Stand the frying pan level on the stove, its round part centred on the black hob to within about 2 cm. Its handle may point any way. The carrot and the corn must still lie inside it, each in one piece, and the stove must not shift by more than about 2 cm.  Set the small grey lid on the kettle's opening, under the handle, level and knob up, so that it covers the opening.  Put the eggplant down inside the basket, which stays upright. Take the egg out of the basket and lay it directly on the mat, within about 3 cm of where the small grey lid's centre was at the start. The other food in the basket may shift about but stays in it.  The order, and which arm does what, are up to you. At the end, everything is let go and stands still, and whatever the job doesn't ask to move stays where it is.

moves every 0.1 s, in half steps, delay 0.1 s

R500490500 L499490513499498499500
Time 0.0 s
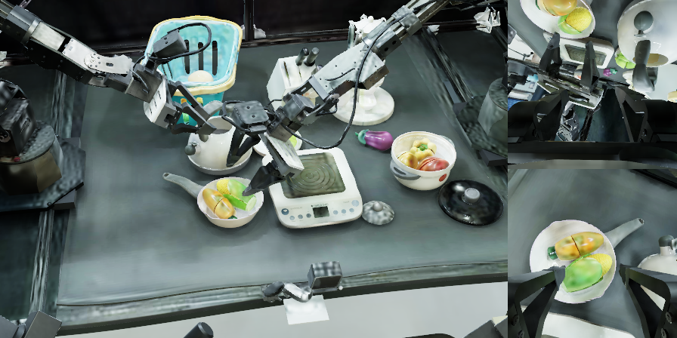C542 R491710476433573484540517410061 L480685489585552506481520596061

R500482500 L500478525496498496500
R508460494497506497500 L500464564493490496500
R513436487493514496500 L499454593493486496500
R528422471490524493500 L500456600494484500500
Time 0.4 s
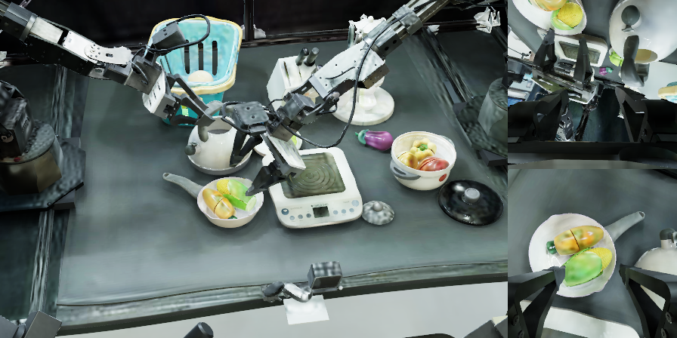C542 R492710477436576487538516409061 L479684496585553507479522595061

R519432466491516497500 L497470581496486507500
R530436460493516496500 L493478591500486514500
R545442457491526492495 L488484608503488525500
R557438452493534490495 L484488629499482533500
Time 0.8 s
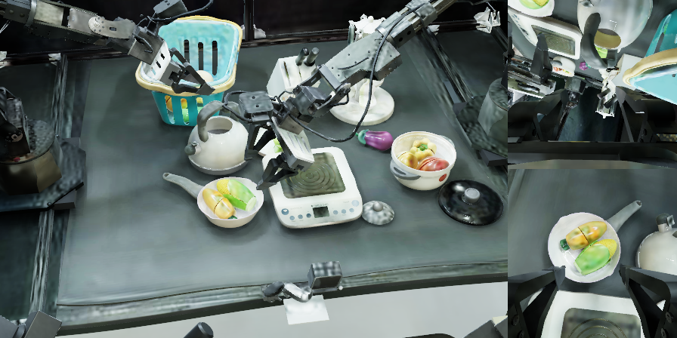C542 R499704474441580492525509404060 L477680512580558513468524592061

R567446445497534492495 L479494625496482538500
R571448444498534493500 L478496615498484540500
R571454449501536496500 L479498605498486540500
R573456454503538500500 L479498599499486541500
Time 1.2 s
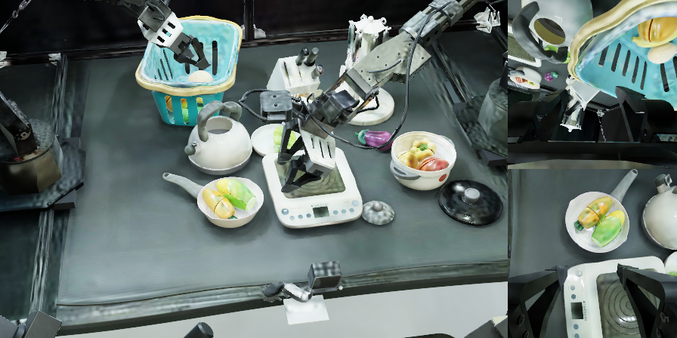C542 R512700466448585505501506400055 L473681533562576519454516587061

R573460456507538504495 L477500595499486541500
R573460456509538508495 L477502589499486541500
R572462461510536513494 L479510585499486538500
R572468461512536514500 L480514581499486535500
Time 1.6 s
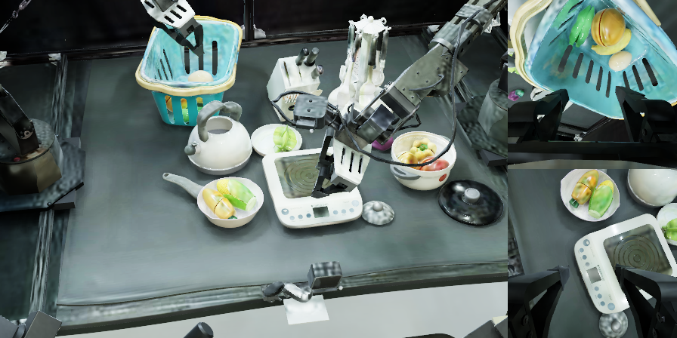C542 R525697460452585522475511404050 L469684549538590521444504583061

R569476466513534518500 L490526565499488524500
R570486468516532521500 L498534551499490516500
R567490473517530525500 L503526531500494506500
R567492473519528527500 L506514520
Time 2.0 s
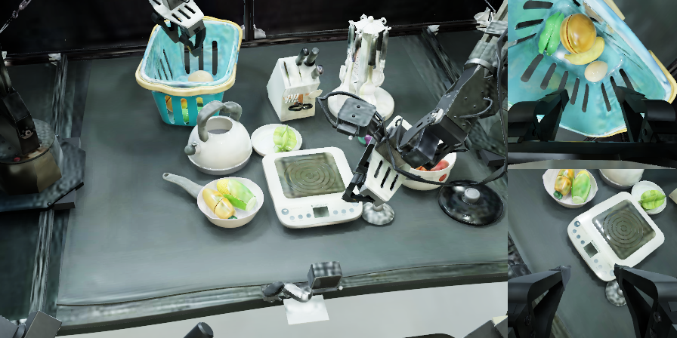C542 R538695455451578539453514413048 L467692559521595521440496580061

R563494478520526531494 L507498513
R561496481520524534494 L506490508504496496500
R558500486522520535494 L504488507
R554502488522518535500 L504488504
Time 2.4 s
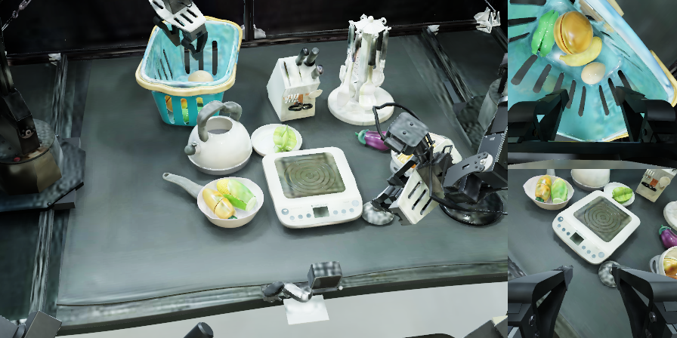C542 R550696452447563556436514424042 L467694560520595522440495580061

R547508495523516536500 L504488501
R542512502525514535500 L506488503
R530516509526514536495 L506488503
R521518512526514536495 L506486503
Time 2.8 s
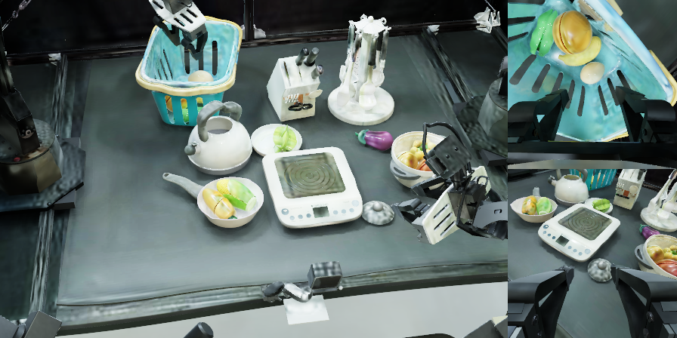C542 R558699452443543570426510434039 L467694561520595522439495579061

R509520517523516536495 L506486503
R502522518523516536500 L506486503
R493522521517514531500 L504488501
R485526527513512527500 L504488501
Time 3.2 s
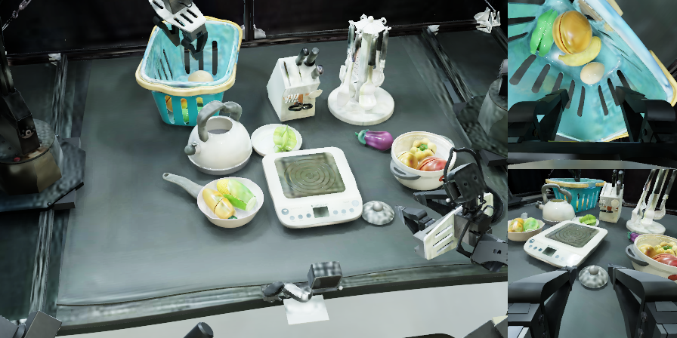C542 R560704456444521580418503442034 L467694561520595522439495579061

R478530531507508518500 L506486503
R472532534504504510500 L506486503
R478524529 L506486503
R485516521 L506486503
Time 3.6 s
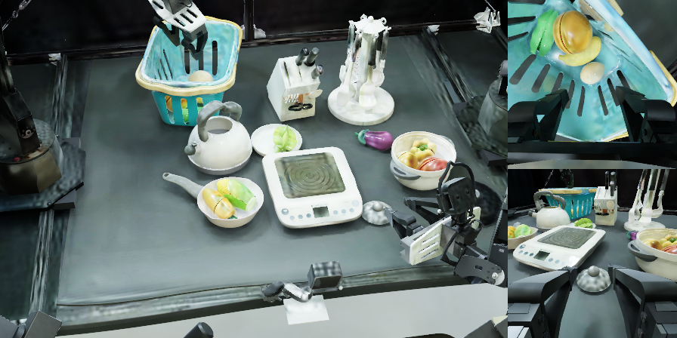C542 R557710460446514583416497446034 L467694561520595522439495579061

R492506511 L506486503
R496500507 L504488501
R499496504 L503492500
R499496504 L503492500
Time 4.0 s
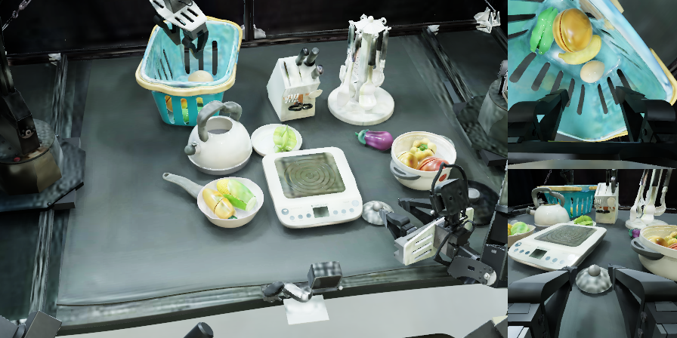C542 R556712462446514583416497446034 L467694561521595522439495579061

R499496501 L503492500
R500496503 L501494499
R500496503 L501494499
L503492500
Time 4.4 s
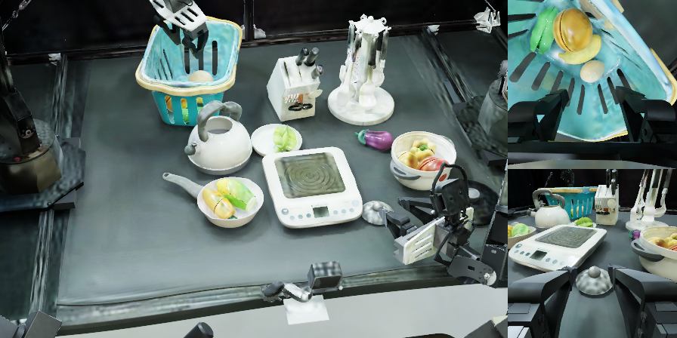C542 R556712462446513583416497446034 L467694561521595522439495579061

L503492500
L501494499
L503492500
L501494499
L501494499
L501494499
L501494499
L503492500
L500494500
L500496500
L500496500
L503496500
hold
hold
hold
L500496500
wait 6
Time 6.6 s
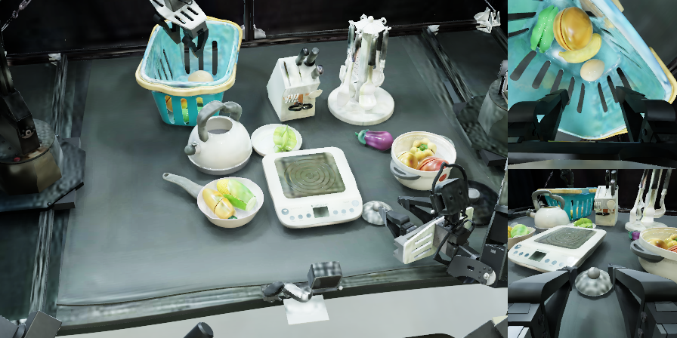C542 R556712463446512583416497446034 L467693561521595523438495579061

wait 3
R499502501 L500508500
R497504503 L501514501503502500500
R496510507 L506530503504502499500
R492516511 L507548501506502500500
R490520516 L506562500507500501500
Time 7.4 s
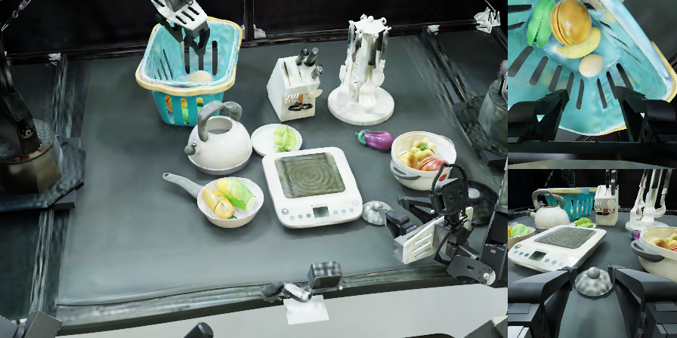C542 R556712463446512583416497446034 L469693562524593526438494579061

R490524519 L506572500507502504500
R490526519 L507574501507504504500
R490528519 L507574504506502503500
R490528519 L507574504
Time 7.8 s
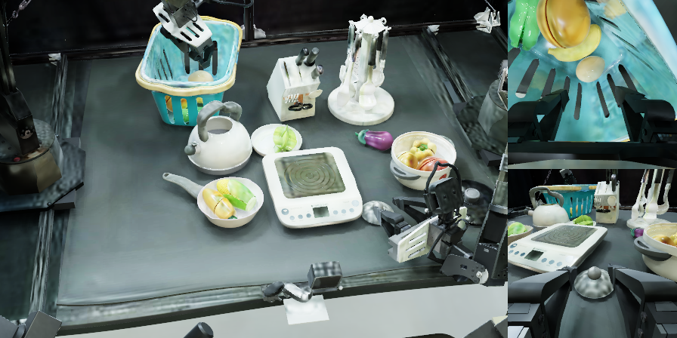C542 R554715465446513583416496446034 L471702564525591532438490578061

R490526519504500499500 L507574504501502504500
R493524516 L506574503
R496520510 L506570503
R497516509 L503562503
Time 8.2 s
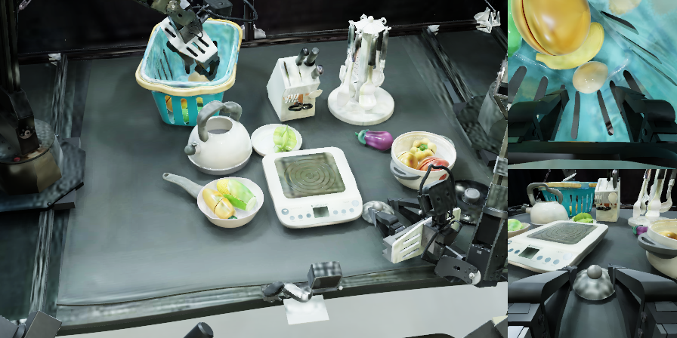C542 R553717467446512583416496446034 L473711567526590534438488578061

R500512506 L501556501
R500510506 L499540501
R499510507 L500528500
R500510506 L499518499
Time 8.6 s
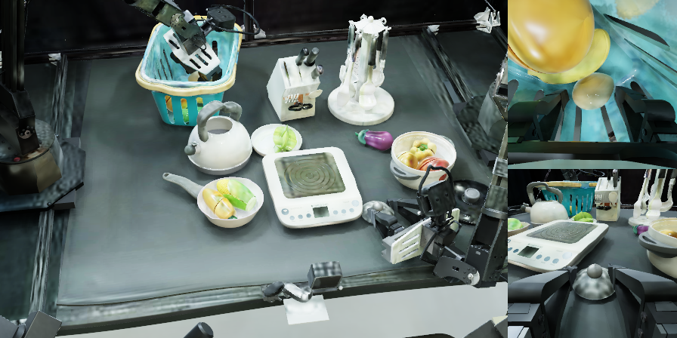C542 R553718467446512583416496446034 L474718567525591533439488579061

R500510506 L497516497
R500510506501500499494 L497512497499500501494
R500510506501500499494 L497512497499500501494
R500510506501500499488 L497514497497500503488
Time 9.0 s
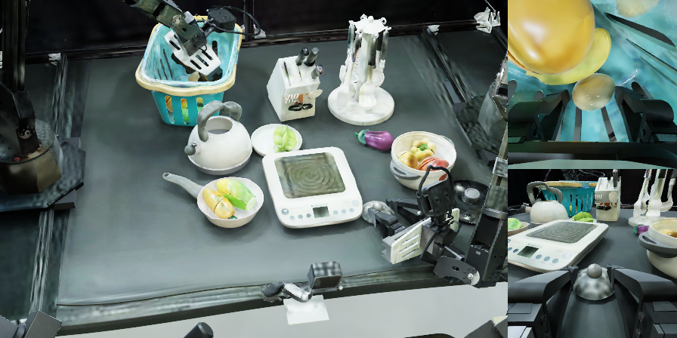C542 R553718467445512583416497445031 L474719568525591534439488579058

R500510506503500500488 L496514496497500503488
R499508504503500500488 L496514496497500503488
R499510504501500499489 L496514496497500503488
R500508506501500499490 L496514496497500503488
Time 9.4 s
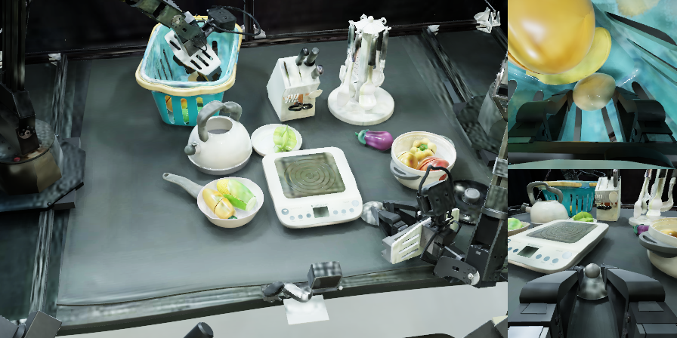C542 R553718468445512583416496445017 L474719568525591534439488579047

R500508506501500499491 L496514496497500503488
R500508503501500499494 L494514497497500503494
R500508503501500499504 L494514497497500503494
R501508504 L494514497497500503494
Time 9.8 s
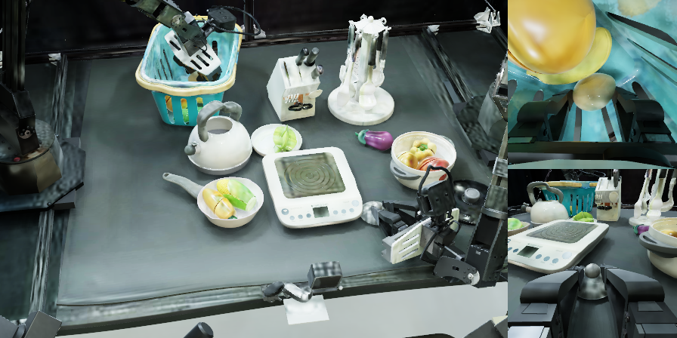C542 R552718468445512583417496445017 L474719568526591533439488578046

R500508503 L494512497499500504504
R504508504 L494506494
R509508503 L491500492
R520508500 L488482486
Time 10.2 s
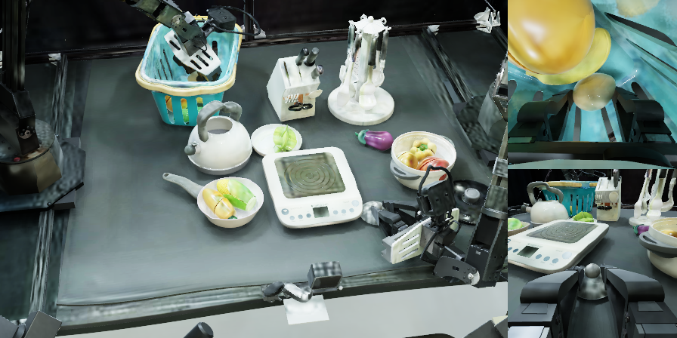C542 R552718468445512583417496445017 L474719568525591534439488578046

R530508498 L486460480
R535502495 L481440471
R539496491 L478430462
R539482482500496497500 L486422448499506501500
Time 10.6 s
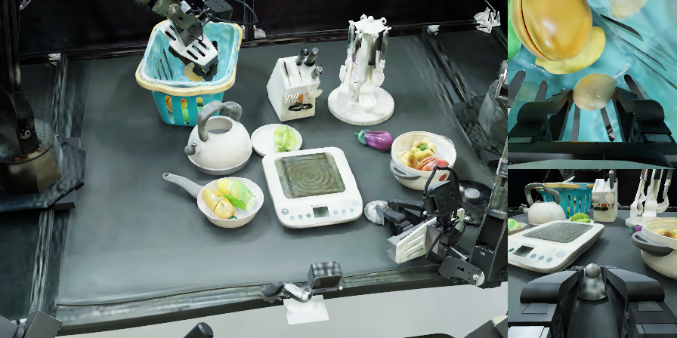C542 R556718468446511583416497446017 L472710566525591534438488577046

R541466475 L492418436499508501500
R550448457500488500500 L510420421497514503500
R563438441501482499500 L524426409496520504500
R585438449501478499500 L542430402497526503500
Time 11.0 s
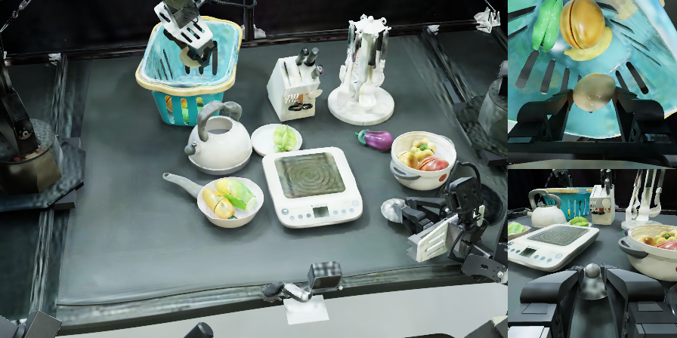C542 R563712463443511581418497443017 L472695555526591532442488581046

R601438467501478499500 L554434399497530500500
R606446503501482499500 L565442399497532500500
R605456529501488499500 L568450399497530500500
R581470537500494500500 L573458398499530501500
